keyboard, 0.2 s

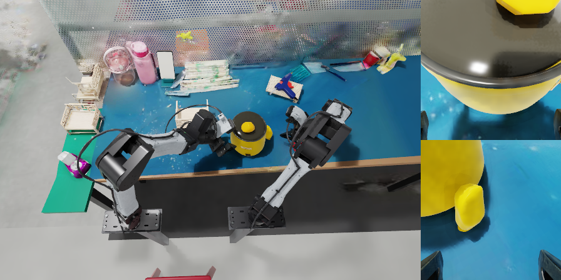R 335 866 518, -63 71 32, 42 -4 91, 76. L 86 850 465, 74 59 32, 41 -1 -91, 98. Camera 940, 2 88 47, 100 -2 0

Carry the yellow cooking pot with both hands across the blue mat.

R> f1
